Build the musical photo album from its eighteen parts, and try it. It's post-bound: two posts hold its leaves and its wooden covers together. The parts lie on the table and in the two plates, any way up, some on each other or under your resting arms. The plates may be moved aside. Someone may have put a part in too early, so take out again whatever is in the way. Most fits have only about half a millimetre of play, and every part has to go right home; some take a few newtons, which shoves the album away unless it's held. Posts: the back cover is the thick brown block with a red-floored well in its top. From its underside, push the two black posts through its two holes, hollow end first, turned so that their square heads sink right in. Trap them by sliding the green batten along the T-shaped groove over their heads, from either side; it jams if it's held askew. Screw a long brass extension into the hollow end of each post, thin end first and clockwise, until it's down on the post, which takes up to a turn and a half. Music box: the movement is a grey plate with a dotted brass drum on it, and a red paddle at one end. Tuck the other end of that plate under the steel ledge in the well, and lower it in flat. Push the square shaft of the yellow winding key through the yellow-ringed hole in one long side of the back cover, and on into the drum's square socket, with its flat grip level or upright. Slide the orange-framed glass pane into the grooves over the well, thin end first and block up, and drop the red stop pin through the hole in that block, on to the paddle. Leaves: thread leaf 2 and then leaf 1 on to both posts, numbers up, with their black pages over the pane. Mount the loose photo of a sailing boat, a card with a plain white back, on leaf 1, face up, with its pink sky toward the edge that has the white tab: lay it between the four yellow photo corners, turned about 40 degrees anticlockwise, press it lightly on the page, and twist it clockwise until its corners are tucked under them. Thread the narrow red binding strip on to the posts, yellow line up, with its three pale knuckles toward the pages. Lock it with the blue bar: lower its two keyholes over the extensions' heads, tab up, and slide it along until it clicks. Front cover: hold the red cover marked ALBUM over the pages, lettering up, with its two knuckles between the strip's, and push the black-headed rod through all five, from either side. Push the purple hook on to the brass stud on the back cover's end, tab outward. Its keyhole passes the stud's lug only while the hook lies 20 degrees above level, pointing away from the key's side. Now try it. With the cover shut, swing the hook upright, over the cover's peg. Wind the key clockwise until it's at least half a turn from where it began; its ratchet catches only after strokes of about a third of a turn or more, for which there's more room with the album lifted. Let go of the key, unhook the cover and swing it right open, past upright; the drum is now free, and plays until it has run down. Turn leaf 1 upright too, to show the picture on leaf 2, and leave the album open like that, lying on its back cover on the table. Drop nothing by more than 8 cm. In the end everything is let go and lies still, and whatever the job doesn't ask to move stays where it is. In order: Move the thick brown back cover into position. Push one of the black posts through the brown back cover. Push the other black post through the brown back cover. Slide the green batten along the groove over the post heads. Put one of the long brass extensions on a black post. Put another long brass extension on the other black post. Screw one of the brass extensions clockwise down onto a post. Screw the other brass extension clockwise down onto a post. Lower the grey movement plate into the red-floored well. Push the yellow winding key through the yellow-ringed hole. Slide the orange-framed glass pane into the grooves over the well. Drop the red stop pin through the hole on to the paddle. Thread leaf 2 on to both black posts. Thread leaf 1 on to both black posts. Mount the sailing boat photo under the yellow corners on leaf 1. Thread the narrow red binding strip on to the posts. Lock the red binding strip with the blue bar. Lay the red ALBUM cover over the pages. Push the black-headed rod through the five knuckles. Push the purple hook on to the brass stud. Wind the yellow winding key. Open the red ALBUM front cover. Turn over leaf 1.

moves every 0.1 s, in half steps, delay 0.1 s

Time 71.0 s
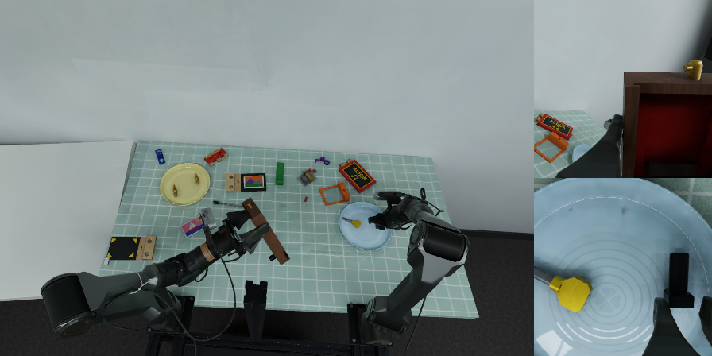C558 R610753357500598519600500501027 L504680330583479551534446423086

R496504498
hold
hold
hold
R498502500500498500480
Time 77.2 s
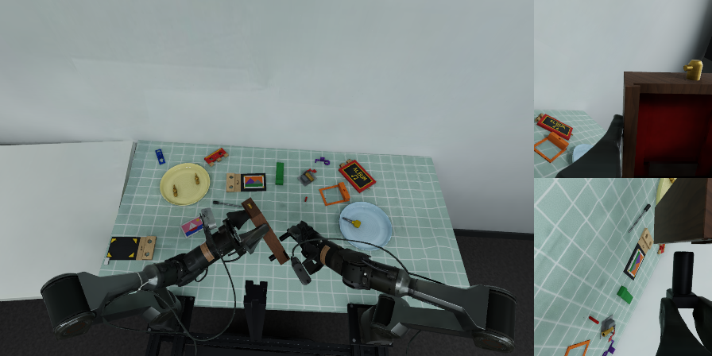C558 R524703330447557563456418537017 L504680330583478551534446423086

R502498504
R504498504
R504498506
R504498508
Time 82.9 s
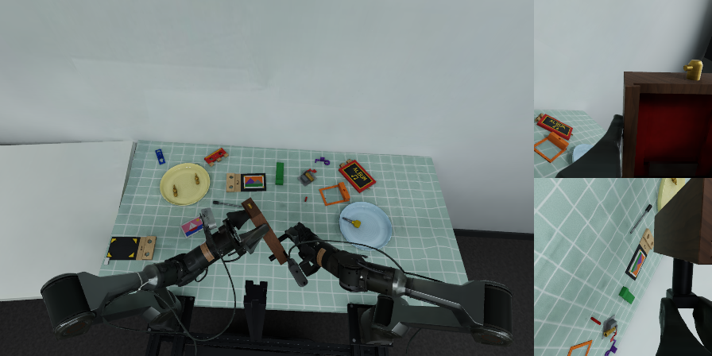C558 R523703329448558563456419538017 L504680330583478551534446423086

R492498497
R496498498
R496498500
hold
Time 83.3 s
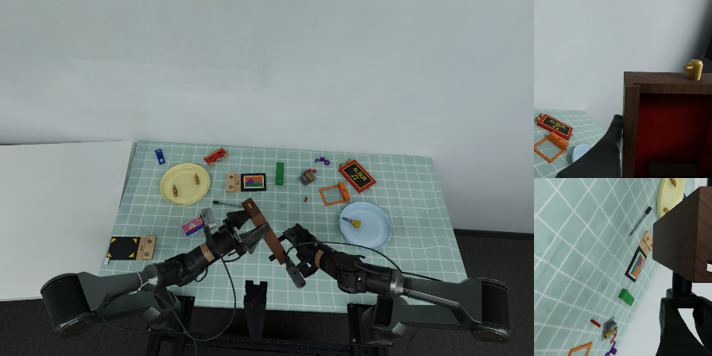C558 R521703328448558563456419538017 L504680330583478551534446423086

hold
hold
hold
hold
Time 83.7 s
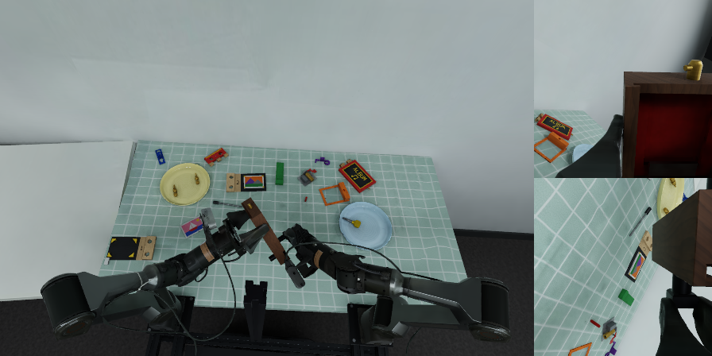C558 R521703328448558563456419538017 L504680330583478551534446423086

hold
hold
hold
R496502496498500502490
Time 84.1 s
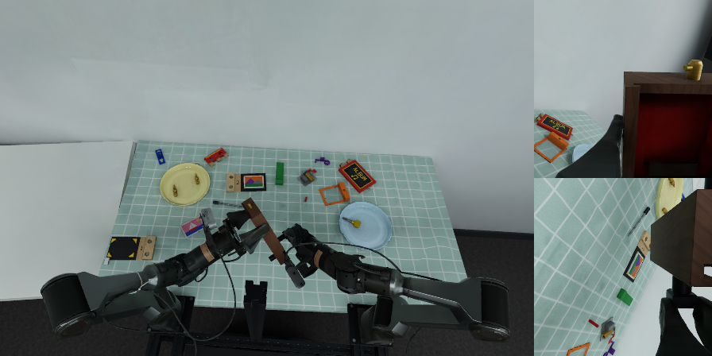C558 R521703328448557564456418537017 L504680330583478551534446423086

R492504493
R490504493
R490504493
R492502495
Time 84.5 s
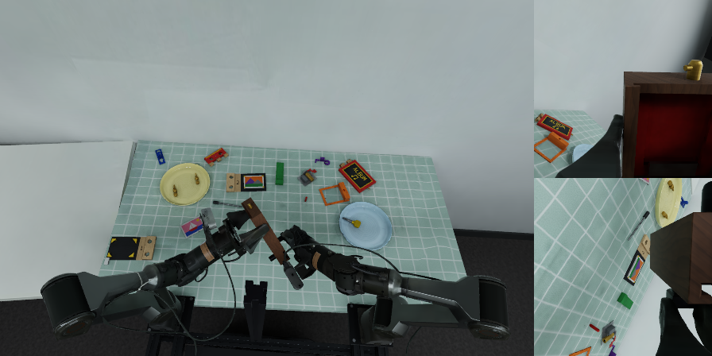C558 R519704327447557563456418538017 L504680330583478551534446423086

R494502496
R494500496
R494500496
R496500496
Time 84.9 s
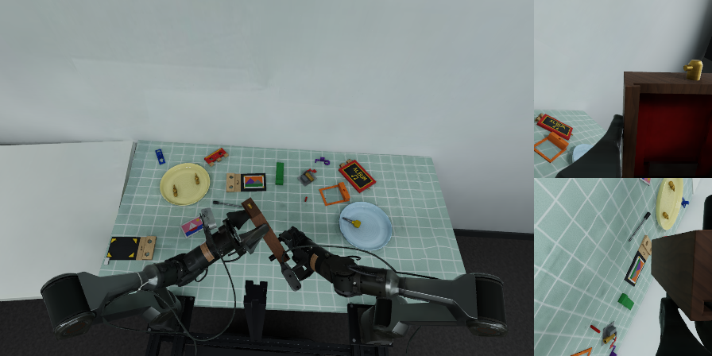C558 R519704327448557563456418538017 L504680330583478551534446423086

hold
hold
hold
R496500496
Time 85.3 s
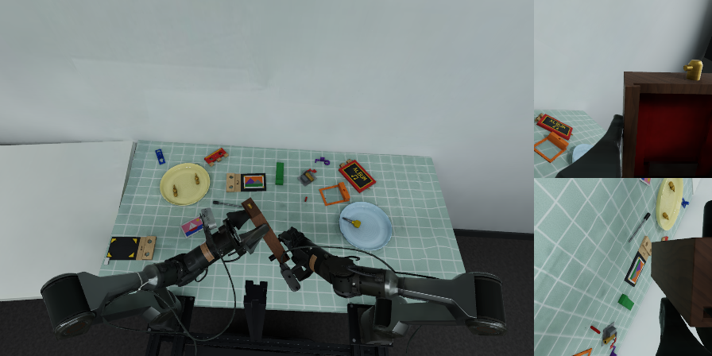C558 R518704327448557563456418538017 L504680330583478551534446423086

R492500495
R490502495
R492502495
R494500496
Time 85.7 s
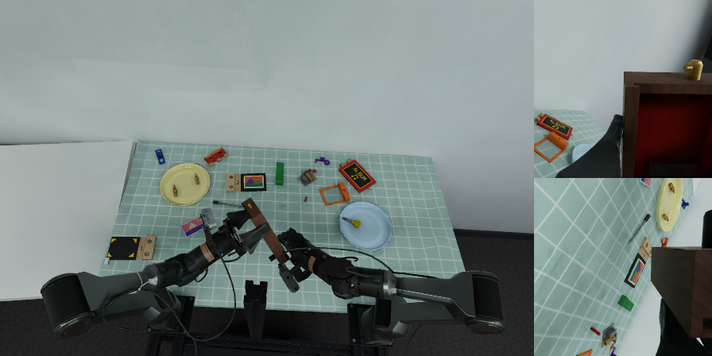C558 R517704326448557563456418538017 L504680330583478551534446423086

R494500498
R496500498
hold
hold
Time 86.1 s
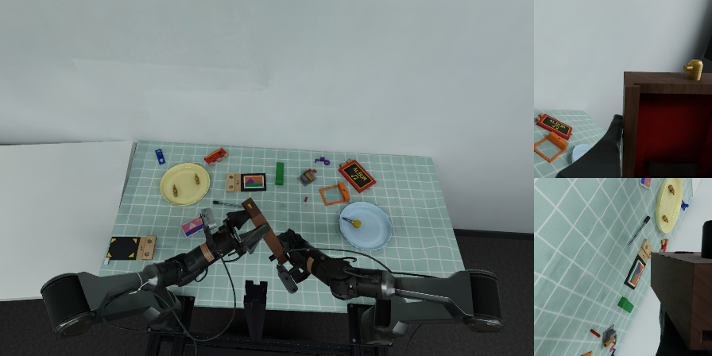C558 R517705325448557563456418538017 L504680330583478551534446423086

hold
R498498500500500502514
R498498500500500502508
hold
